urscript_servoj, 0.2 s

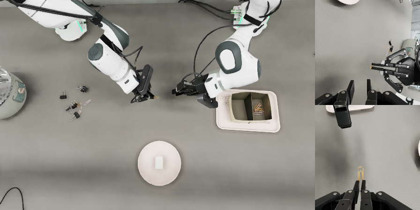R joints 3 33 39 -124 -5 174 -36, 465 -31 124, 13 49 -86, 97 -25 0, 9. L joints -22 19 -11 -125 -85 139 40, 465 87 165, -1 -80 -60, 1 -60 80, 27. Camera 835 42 1035, -34 -4 -94, -1 100 -4
servoj([0.0526, 0.5678, 0.6857, -2.1562, -0.0856, 3.0376, -0.6266]) # right
rq_move(231) # right
servoj([-0.3821, 0.3330, -0.1874, -2.1758, -1.4841, 2.4323, 0.7028]) # left
rq_move(178) # left

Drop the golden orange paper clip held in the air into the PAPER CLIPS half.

servoj([-0.0392, 0.6625, 0.7934, -2.0809, -0.1151, 2.9823, -0.7600]) # right
rq_move(254) # right
servoj([-0.3913, 0.3695, -0.2057, -2.1420, -1.5554, 2.4454, 0.7579]) # left
rq_move(181) # left
